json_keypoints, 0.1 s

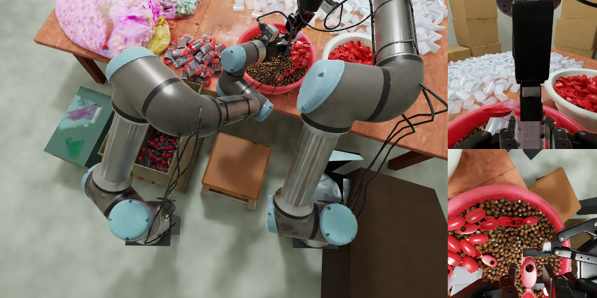R 675 -206 222, -27 30 -92, -58 71 40, 36. L 665 -195 197, 58 -69 -43, -77 -64 -1, 37. Camera -27 38 999, 31 0 -95, 2 -100 1
{"right": {"points": [707.3, -241.1, 331.9, 691.1, -225.7, 210.7, 658.6, -185.6, 233.2]}, "left": {"points": [595.2, -111.7, 248.2, 643.3, -213.1, 197.1, 687.0, -176.4, 197.4]}}

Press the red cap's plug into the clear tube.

{"right": {"points": [696.3, -263.0, 369.3, 682.8, -250.0, 247.5, 649.8, -209.6, 268.4]}, "left": {"points": [595.2, -111.7, 248.3, 657.3, -201.3, 197.2, 673.0, -188.2, 197.3]}}
